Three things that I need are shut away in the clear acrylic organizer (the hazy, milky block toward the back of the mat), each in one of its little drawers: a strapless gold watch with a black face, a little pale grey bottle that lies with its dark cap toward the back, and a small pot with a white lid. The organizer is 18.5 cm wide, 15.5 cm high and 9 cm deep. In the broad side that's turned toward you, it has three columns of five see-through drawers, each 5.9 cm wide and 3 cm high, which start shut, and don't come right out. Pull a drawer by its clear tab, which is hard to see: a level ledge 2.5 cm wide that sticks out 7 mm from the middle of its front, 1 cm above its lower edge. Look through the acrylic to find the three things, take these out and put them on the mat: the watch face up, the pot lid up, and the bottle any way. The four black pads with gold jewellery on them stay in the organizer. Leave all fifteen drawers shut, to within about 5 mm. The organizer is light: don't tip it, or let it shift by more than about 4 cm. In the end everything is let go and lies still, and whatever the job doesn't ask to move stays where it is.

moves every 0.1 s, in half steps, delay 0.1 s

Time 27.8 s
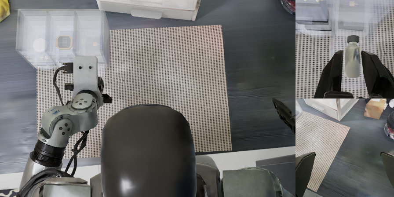C580 R568703289460557572589505545082e575699226 L469748305501581559600499499023e447717242

hold
hold
hold
hold
L500500500500500500487
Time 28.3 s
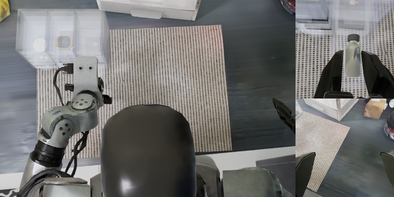C580 R568703289460557572589505545082e575699226 L469749305501581559600500499023e447717242

L500500500500500500487
L500500500500500500491
L500500500500500500491
L500500500500500500492
L500488498
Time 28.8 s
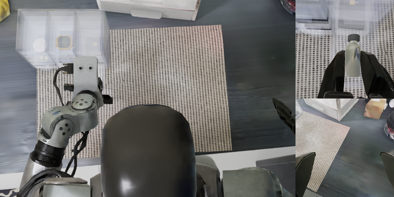C580 R568703289460557572589505545082e575699226 L469749305501581558600500499019e447717243

L500476496
L502452496
L502434500
L492448495504502498490
L483472489504502498490
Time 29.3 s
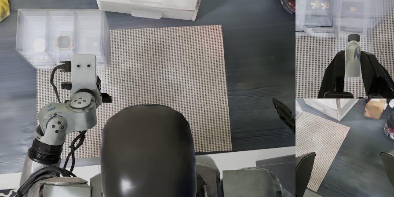C580 R568703289460557572589505545082e575699226 L468740304500581559600500499019e445716243

L471488486506500500490
L471490488508502499490
L469488490510500499490
L466486492510500501490
L478488497508500501490
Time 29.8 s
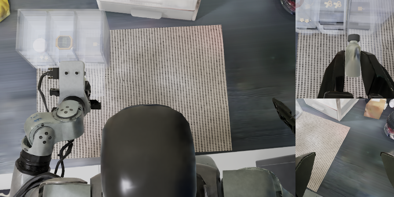C580 R568703289460557572589505545082e575699226 L462739300502579561600499498019e442715238

L476494496508498501490
L472500494508498501490
L465502490508498501490
L464498494508498501490
L464498494508498501490
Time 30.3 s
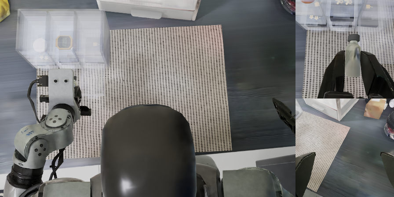C580 R568703289460557572589505545082e575699226 L457740297502577564600499498019e440712231

L464498494508498503490
L462498491508498503490
L466498494510500503490
L474508498504500502490
L482516503500498502490
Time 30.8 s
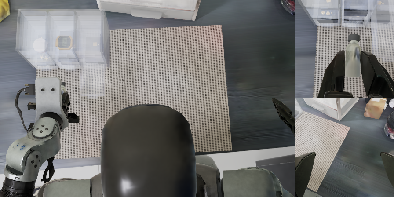C580 R568703289460557572589505545082e575699226 L451742295502575567600499499019e438709225

L486528501494498502490
L488534497492500501490
L490534497492500501490
L488534499492500501490
L490528499494498502490
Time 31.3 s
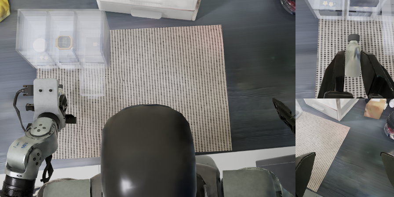C580 R568703289460557572589505545082e575699226 L449749295501578562600499499019e438709225

L492530499494498502490
L494530500492500501490
L494530502492500499490
L494528500
L494528500
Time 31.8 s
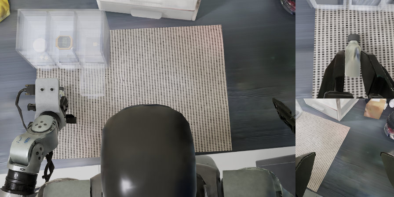C580 R568703289460557572589505545082e575699226 L449755295502581558600499499019e438710227

L496520502
L498512502
L498502502500500502524
L498502500500500502524
L498500500500500502517
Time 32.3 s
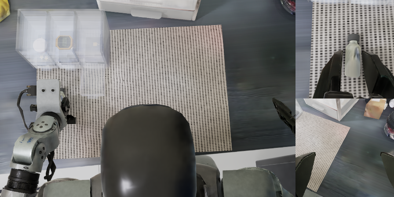C580 R568703289460557572589505545082e575699226 L449757295502581558600499499039e439711227

hold
hold
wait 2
L498486494
L499472490
L510450471508500499500
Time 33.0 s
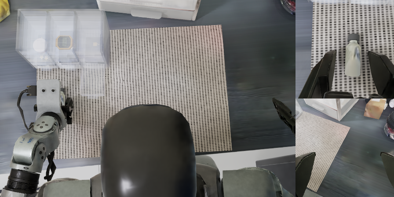C580 R568703289460557572589505545082e575699226 L448756294501581558600500499041e439710225

L525436458516500499500
L532450468520500499500
L537466492522500498500
L534486500518500499500
L537496492514500499500
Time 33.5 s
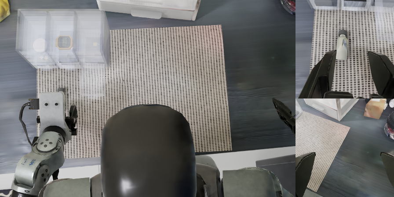C580 R568703289460557572589505545082e575699226 L455747289501573568600499499041e441707216

L537496492514502501500
L537496492514502501500e509494481
L539496493514502501500
L529500492508502499500
L528500498508500499500
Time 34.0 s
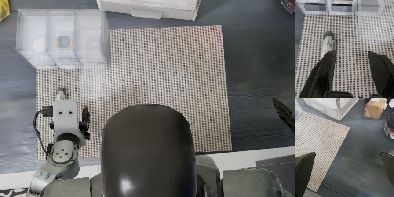C580 R568703289460557572589505545082e575699226 L461746288501566575600500499041e444708213

L530502504508500499500
L536502506508500499500
L538502507510502499500
L536502504508502499500
L525502514
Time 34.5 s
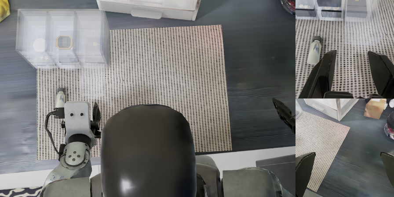C580 R568703289460557572589505545082e575699226 L467746289501561579600499499041e447710214

L516502523504502500500
L510504527
L508506525
L507508513
L505506516
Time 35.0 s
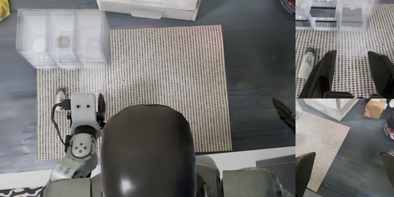C580 R568703289460557572589505545082e575699226 L468746296501559581600501499041e449714219

L503506520
L504504528500500498500
L504506528
L504506526
L504506526
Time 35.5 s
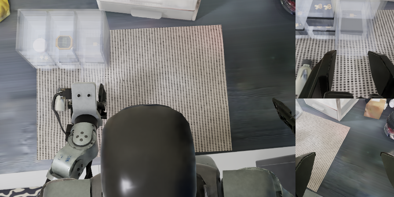C580 R568703289460557572589505545082e575699226 L468746302501558581600501499041e449716224

L504506526
L504504528
L504504528
L504504524
L504504522
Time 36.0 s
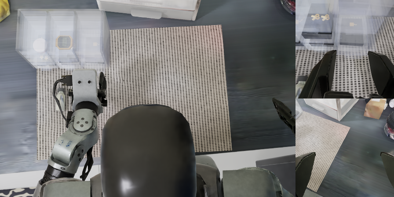C580 R568703289460557572589505545082e575699226 L468747309500559581600501499041e450718231

L504504524
L504502526
L504504524
L503504514
L504500506
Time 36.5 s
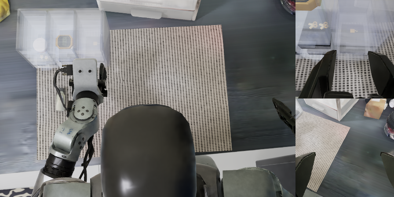C580 R568703289460557572589505545082e575699226 L468748313500560580600501499041e451719234

L505496492
L505494478
L505494478
L497490480
L491490481
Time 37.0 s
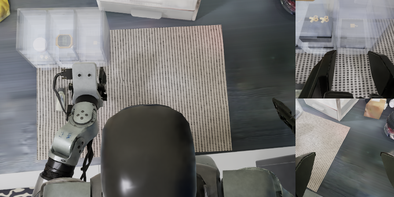C580 R568703289460557572589505545082e575699226 L468747310501560580600501499041e450719232

L484490477
L484488477
L484488477
L487488479
L483488487
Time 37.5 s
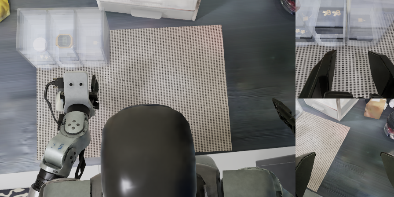C580 R568703289460557572589505545082e575699226 L463746304500560580600501499041e446716226

L478486495
L472486498
L470488498
L470490496
L470490496
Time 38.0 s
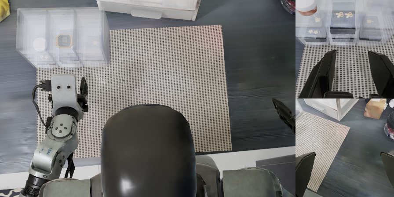C580 R568703289460557572589505545082e575699226 L457744304500559580600501499041e443713224

L470490496
L470490498
L472490498e480482495
L472492498
L474494496
